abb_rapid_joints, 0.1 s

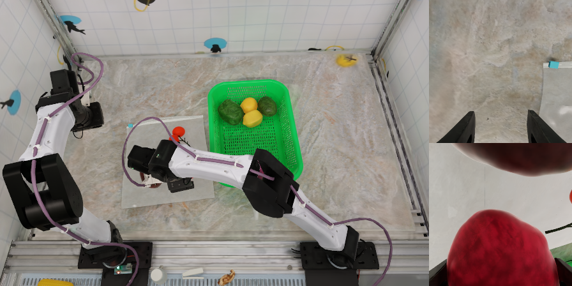R joints 69 138 120 -68 25 -33, 238 124 62, 43 -8 -90, 89 21 41, 71. L joints 13 90 69 -43 0 1, 365 396 143, 44 11 -89, 23 -97 0, 34. Camera -177 -10 947, 50 4 -87, 1 -100 -4
T_ROB_R: MoveAbsJ [69.4,137.7,119.8,-67.5,24.7,-32.9], vmax, fine, tool0;
T_ROB_R: g_MoveTo 70.6;
T_ROB_L: MoveAbsJ [12.9,89.5,68.7,-42.6,-0.1,0.7], vmax, fine, tool0;
T_ROB_L: g_MoveTo 34.2;

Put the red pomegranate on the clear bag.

T_ROB_R: MoveAbsJ [69.1,138.6,118.9,-64.9,24.1,-32.7], vmax, fine, tool0;
T_ROB_R: g_MoveTo 45.0;
T_ROB_L: g_MoveTo 33.7;
